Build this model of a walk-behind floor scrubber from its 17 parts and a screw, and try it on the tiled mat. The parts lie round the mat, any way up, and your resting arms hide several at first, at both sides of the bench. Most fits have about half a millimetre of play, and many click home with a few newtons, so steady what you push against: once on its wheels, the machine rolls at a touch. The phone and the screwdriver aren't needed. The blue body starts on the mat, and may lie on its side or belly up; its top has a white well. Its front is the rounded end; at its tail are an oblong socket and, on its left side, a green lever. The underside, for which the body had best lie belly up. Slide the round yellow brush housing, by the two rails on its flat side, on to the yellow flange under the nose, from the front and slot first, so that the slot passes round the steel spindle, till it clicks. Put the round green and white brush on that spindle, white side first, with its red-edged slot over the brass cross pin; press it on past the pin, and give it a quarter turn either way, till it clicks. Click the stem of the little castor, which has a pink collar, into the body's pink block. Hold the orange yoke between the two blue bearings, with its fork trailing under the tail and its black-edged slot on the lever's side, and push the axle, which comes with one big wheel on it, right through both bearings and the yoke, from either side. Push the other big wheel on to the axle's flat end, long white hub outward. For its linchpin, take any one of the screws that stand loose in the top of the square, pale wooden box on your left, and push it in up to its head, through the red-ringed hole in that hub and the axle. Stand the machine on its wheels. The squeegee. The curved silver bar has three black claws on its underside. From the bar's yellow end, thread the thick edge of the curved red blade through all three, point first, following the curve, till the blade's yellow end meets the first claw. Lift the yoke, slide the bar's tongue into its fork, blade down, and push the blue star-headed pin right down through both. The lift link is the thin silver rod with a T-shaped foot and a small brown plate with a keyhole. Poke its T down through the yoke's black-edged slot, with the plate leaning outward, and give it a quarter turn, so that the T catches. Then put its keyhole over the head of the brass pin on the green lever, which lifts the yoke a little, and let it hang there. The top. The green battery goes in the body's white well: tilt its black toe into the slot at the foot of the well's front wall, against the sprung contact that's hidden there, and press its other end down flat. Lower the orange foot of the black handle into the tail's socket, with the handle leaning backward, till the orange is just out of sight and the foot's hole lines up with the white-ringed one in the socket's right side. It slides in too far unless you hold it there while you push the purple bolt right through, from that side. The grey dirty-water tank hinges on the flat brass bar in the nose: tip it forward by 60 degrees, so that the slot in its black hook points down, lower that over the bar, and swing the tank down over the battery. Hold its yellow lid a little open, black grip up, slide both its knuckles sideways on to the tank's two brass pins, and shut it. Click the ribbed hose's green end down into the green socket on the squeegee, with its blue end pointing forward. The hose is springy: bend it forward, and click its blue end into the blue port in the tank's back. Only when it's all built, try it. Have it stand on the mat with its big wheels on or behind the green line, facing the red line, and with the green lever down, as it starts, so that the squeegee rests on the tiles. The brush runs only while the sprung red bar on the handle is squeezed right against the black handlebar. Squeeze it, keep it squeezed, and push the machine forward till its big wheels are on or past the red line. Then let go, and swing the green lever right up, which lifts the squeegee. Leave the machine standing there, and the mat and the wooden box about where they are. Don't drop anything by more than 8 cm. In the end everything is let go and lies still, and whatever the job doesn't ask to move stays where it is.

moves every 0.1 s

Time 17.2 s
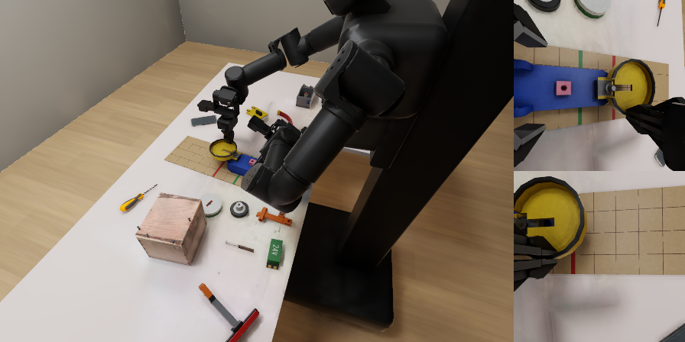C547 R466693471500600499541501591006e534609508 L498694441455587520542501591100e508627347

R499499502 L501508502
L501507502
L501507502501500501500
L501506503
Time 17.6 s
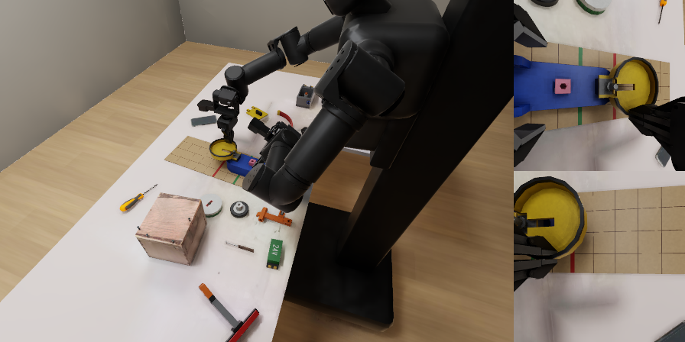C547 R466693471500600500541500591006e533608508 L498697442454586521542500591100e509628348

L502505501
L501501501
hold
hold
L497508502
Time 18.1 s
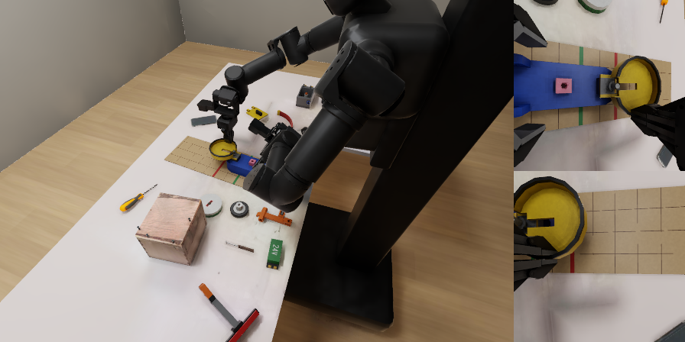C547 R466693471500600500541500591006e533608508 L498698442454586521542500591100e509628349

L493515504500499499500
L492515502
L496508501
L497506501
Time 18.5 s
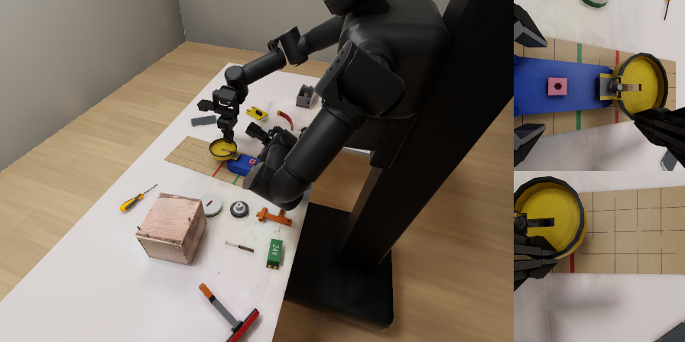C547 R466693471500600500541500591006e533608508 L495703443455587520541500591100e510629350

L497508503
L496508502
L497505501
L497505501
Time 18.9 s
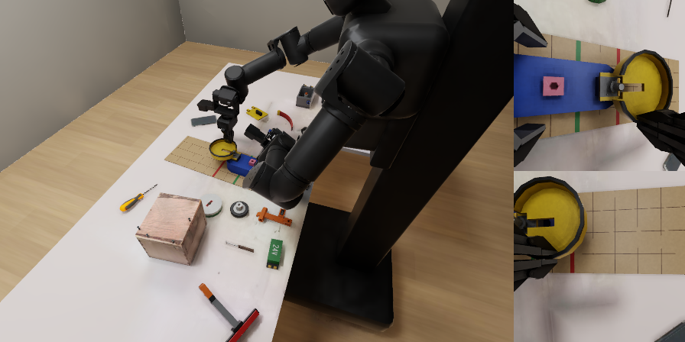C547 R466693471500600500541500591006e533608508 L494706443455587520541500591100e510629352

L497506502
L496506502
L497505502
L498502501
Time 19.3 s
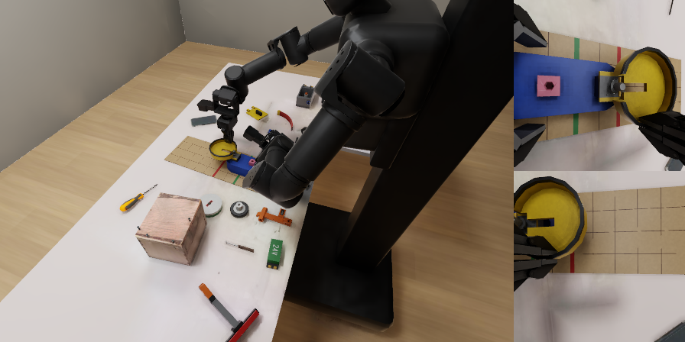C547 R466693471500600500541500591006e533608508 L493708444455587520541500591100e510630353

hold
L500500501500500500460
L500500501500500500460
L499500501500500500460
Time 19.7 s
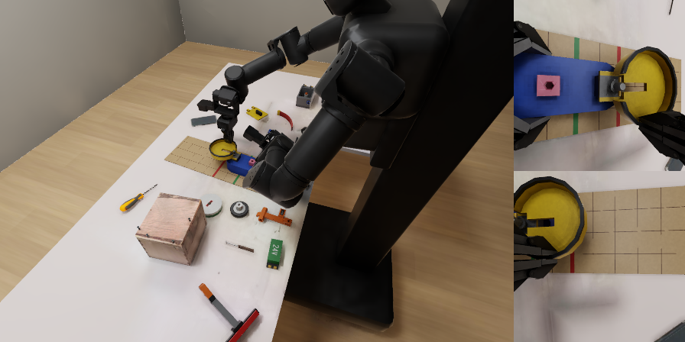C547 R466693471500600500541500591006e533608508 L493708444455587520541500591080e510630353

L499500500500500500460
L499500500500500500460
L500500501500500500460
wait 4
R499502500500501500494
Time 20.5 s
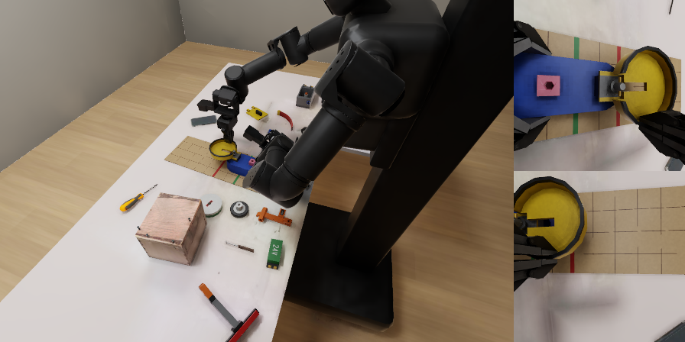C547 R466693471500600500541500591006e533608508 L493708444455587520541500591080e510630353

R499504501
R500503500
R500502499
hold
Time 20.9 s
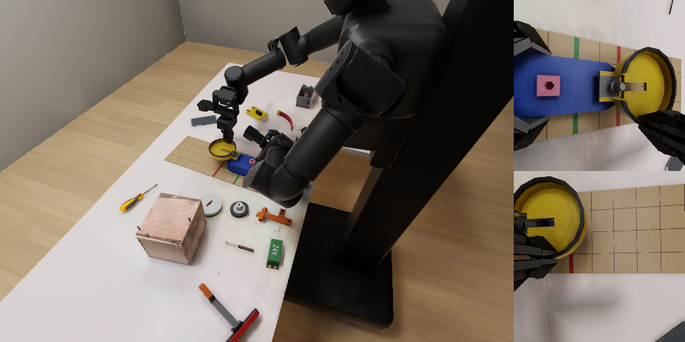C547 R465694472500600499542501591006e533608508 L493708444455587520541500591080e510630353

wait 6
R501501500
R502501500
R503501499
R504501499
R505501500
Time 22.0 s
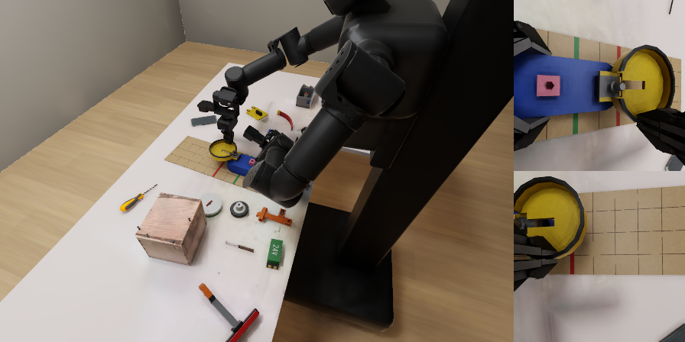C547 R466694471499600499542501591006e534609508 L493708444455587520541500591080e510630353

R505501500
R505501500
R505501500
R506501500
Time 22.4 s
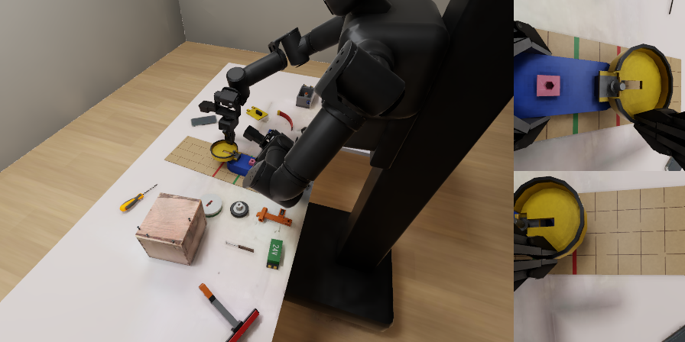C547 R467694470499600500542501591006e535609509 L493708444455587520541500591080e510630353

R506501500
R506501500e501496505
R506501499e500496505
R507501499
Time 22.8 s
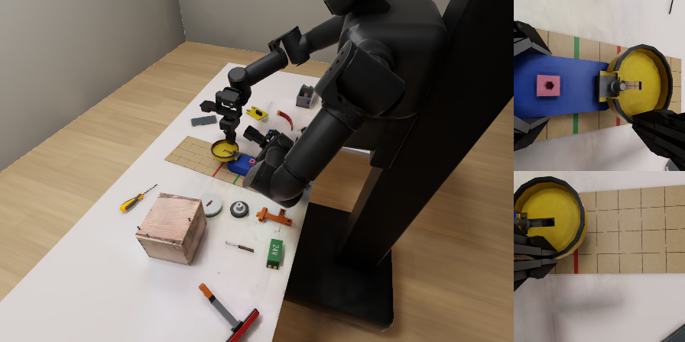C547 R468694470499600500543501590006e535609510 L493708444455587520541500591080e510630353

R507501498
R507501498
R506502497
R505502497
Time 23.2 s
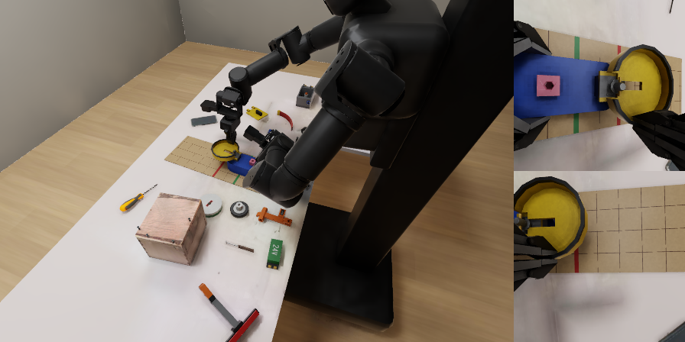C547 R468693470498600500543500590006e536609511 L493708444455587520542500591080e510630353

R505502497
R505502497
R505502497
R505502497
R505502497
R505502497
R505502497
R505502497
R505502497
R505502497
R504502498
R503502499
R502502500
R500501500
R500501501
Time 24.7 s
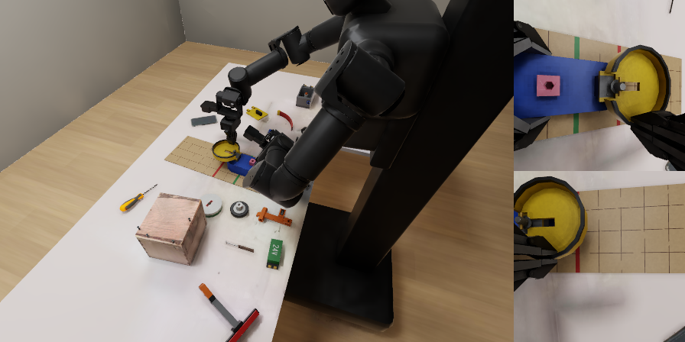C547 R469694470500600500542500591006e535608511 L493708444455587520541500591080e510630353

hold
hold
R501500501
hold
R501499500
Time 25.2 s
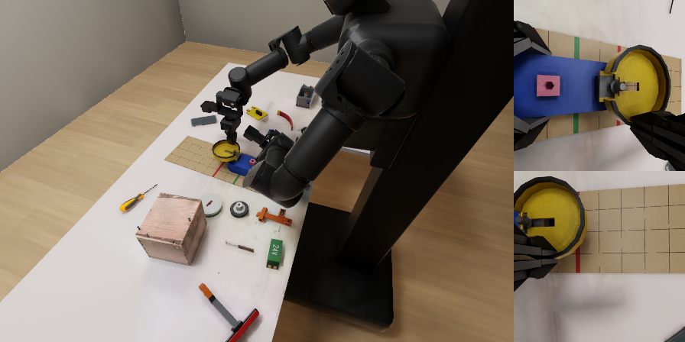C547 R469694470500600500542500591006e535608511 L493708444455587520541500591080e510630353

Re498495503
R500500500e497495503
hold
R500500500
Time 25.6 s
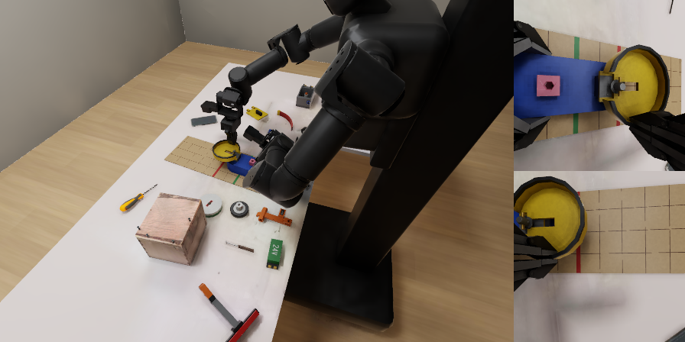C547 R469694470500600500542500591006e535607511 L493708444455587520541500591080e510630353

R501501500
hold
R501501501
R501500501
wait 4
R501500500
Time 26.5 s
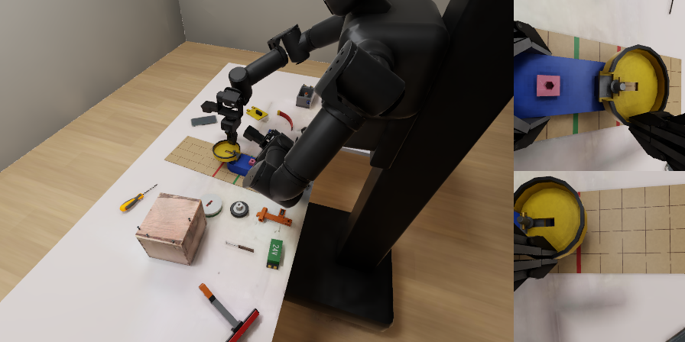C547 R470694470500600500542501591006e535607511 L493708444455587520541500591080e510630353

R502501499
hold
hold
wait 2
R504500498
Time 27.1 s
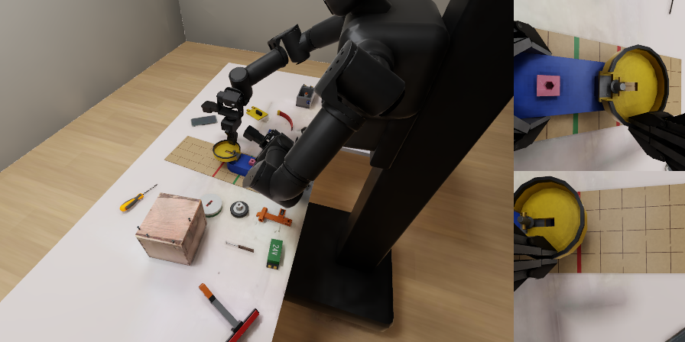C547 R470694470500600500542500591006e535608512 L493708444455587520541500591080e510630353

R508500496
R510501495
R511501494
R510501495
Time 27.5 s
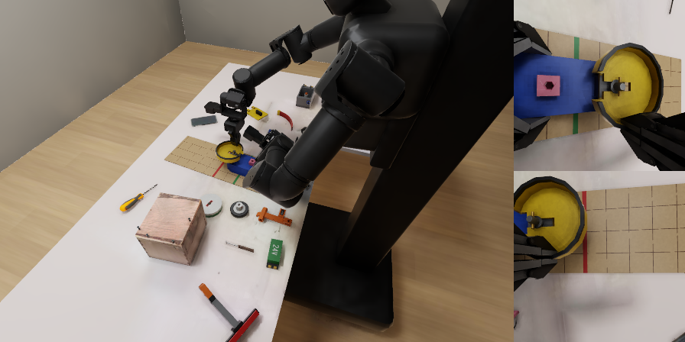C547 R474694468499600500542500591006e538609513 L493708444455587520541500591080e510630353

R509501495
R506500497
R506500497
R507501497
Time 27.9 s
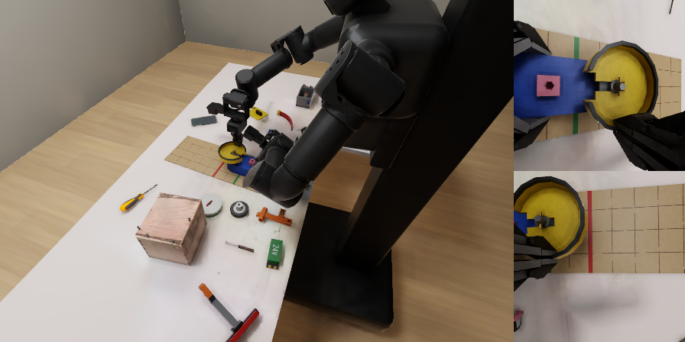C547 R476694467500600500542500591006e539609514 L493708444455587520541500591080e510630353

R507501497e500496504
R505500497e499495504
R505500498
R504500498
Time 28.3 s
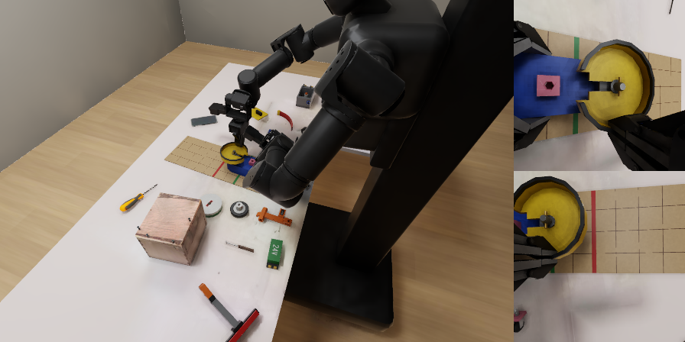C547 R478694466499600500542500591006e540608516 L493708444455587520541500591080e510630353

R503500498
R502501499
R502501499
R502500499
R502500499
R502501499
R502501499
R502501499
R502501499
R502501499
R502501499
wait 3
R501500499
R500501500
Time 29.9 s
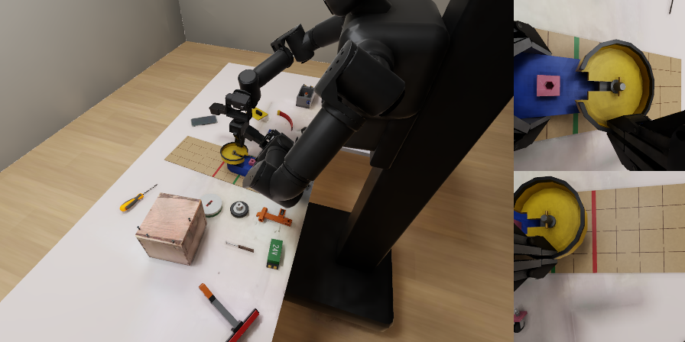C547 R478694466499600500542501591006e540608516 L493708444455587520541500591080e510630353

R500501500500500499514 L500500500500500500520
R500500500500501499510 L500500500500500500520
R500500500500501500507 L500500500500500500517
R496498500 L500500500500500500506
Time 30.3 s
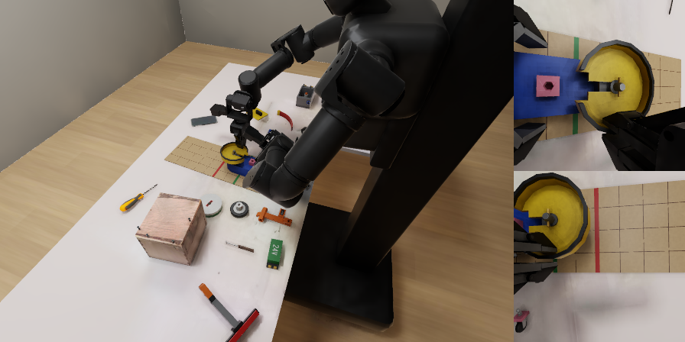C547 R480695466501600500542500591015e540609516 L493708444455587520541500591099e510630353

R496497501
R495497501
R495497502
R495490502 L504492498
R495482502 L508484496
R494468502 L517470494
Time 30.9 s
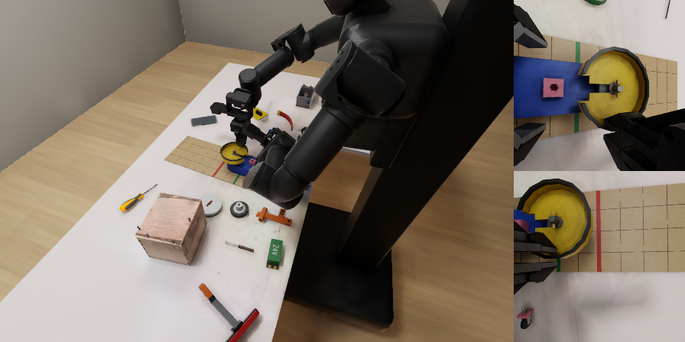C547 R480691466502600500542500591015e540608517 L495703442454587520541501591099e509629351

R494458502 L523460492
R492471501e495483510 L505475488497507496508
R493488501e493485506 L485494483493512493508
R496496503 L468497480491512495506e477478490
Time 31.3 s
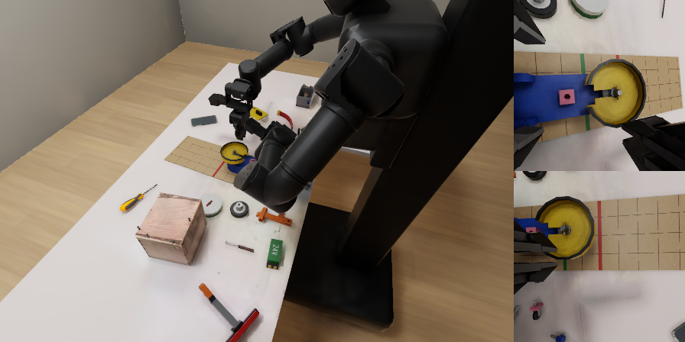C547 R480682465501600499542500591015e539603520 L495696436463591518552504586106e504623345

R495497503 L471497481491513494500e479479494
R495497501 L471498481491512493500
R495497502 L469498481491512494500
R495497502e494489503 L469498481492513494500
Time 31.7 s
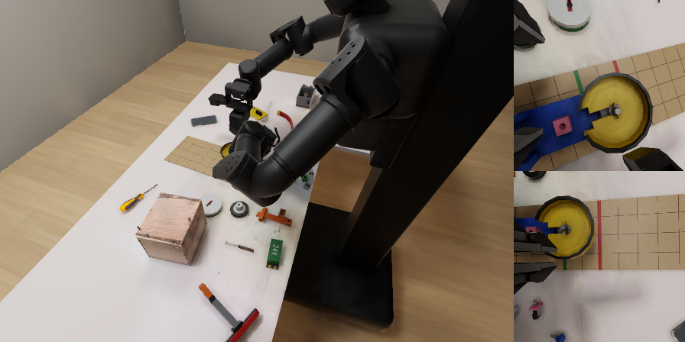C547 R480683465501600499542500591015e539602520 L485696428476596512568508573107e495614345

R495497502e493487503 L471498479491513494500
R494495504 L471499479490513494500
R495496502 L472499481491513494500
R496497501 L472498480491512494500
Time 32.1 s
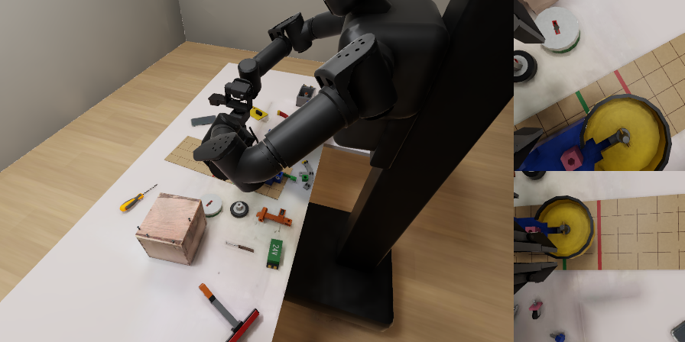C547 R480682466501600500542500591015e538600521 L474696419488599502582509556107e487605349

R496497501 L472499479491512494500
R496496501e495490502 L472499480491513494500
R495497502e494489502 L472499480490513494500
R494496503 L472498480490513494500
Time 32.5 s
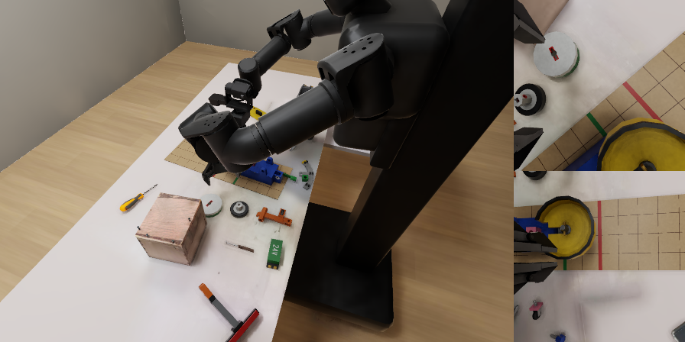C547 R480682465501600499542500591015e537598521 L463696410498599490592506538107e481598357

R495496502 L473498481491513494500
R495496501 L484499488494508497500
R495497501 L487500489494507498500
R495497501 L487502487494508496500e493482518
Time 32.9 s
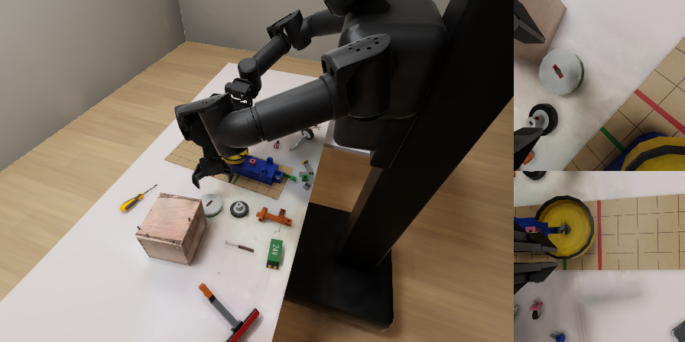C547 R480682466501600500542500591015e536597521 L456696405503598482597502526107e479593365

R495497501e495491501 L484501488494508497500e494481518
R495497501e495490501 L487500489495505499500
R495495502 L494504494498503499500
R495496500 L497508497
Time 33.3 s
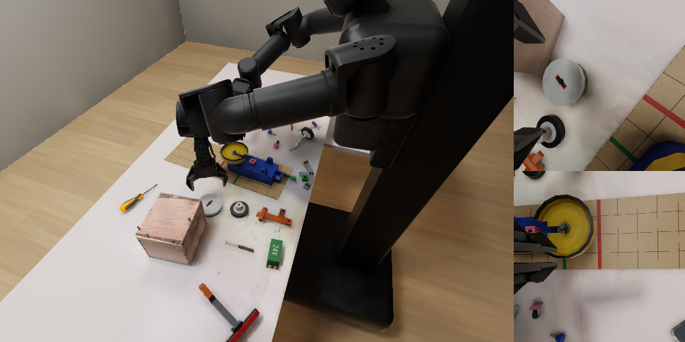C547 R480683466501600500542500591015e535595522 L452697402504597477598501519107e477589369

R495496500 L498509497498501500500
R495496500 L500509498498501499500
R495496500 L501509499
R495497500 L500508497499501499500
